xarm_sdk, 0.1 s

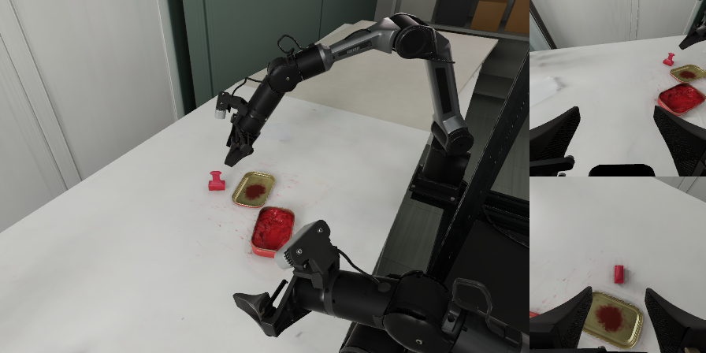R 439 -11 113, 43 29 -85, 54 -84 -1, 70. L 170 280 149, 90 -7 -44, -11 -99 -7, 100. Camera 2 567 593, 40 -68 -61, -86 -51 0
right.set_servo_cartesian([438.5, -10.7, 113.3, -179.4, -31.2, 32.3])
right.set_gripper_position(592)
left.set_servo_cartesian([169.9, 280.3, 148.9, -171.3, -63.6, -14.0])
left.set_gripper_position(850)

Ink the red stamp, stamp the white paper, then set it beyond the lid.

right.set_servo_cartesian([434.2, -13.3, 117.5, -179.5, -30.5, 32.3])
left.set_servo_cartesian([169.9, 280.3, 149.0, -171.4, -63.6, -14.0])
